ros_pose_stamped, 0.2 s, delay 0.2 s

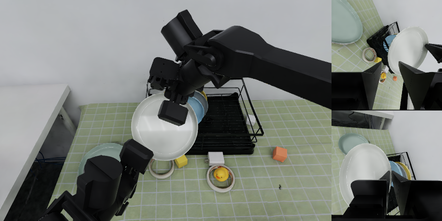R 416 36 294, 48 36 -80, 87 -34 36, 3. L 265 127 209, 78 -35 -51, 33 -46 82, 38. Camera 27 56 663, 67 -1 -74, -6 -100 -4
right_pose: {position: {x: 0.4165, y: 0.0362, z: 0.2945}, orientation: {x: 0.758, y: 0.573, z: 0.312, w: 0.002}}
right_gripper: {position: 0.0025}
left_pose: {position: {x: 0.2650, y: 0.1267, z: 0.2087}, orientation: {x: 0.790, y: 0.362, z: 0.326, w: 0.371}}
left_gripper: {position: 0.0381}

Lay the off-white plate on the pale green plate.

right_gripper: {position: 0.0000}
left_pose: {position: {x: 0.2997, y: 0.1175, z: 0.1855}, orientation: {x: 0.793, y: 0.357, z: 0.328, w: 0.368}}
left_gripper: {position: 0.0361}
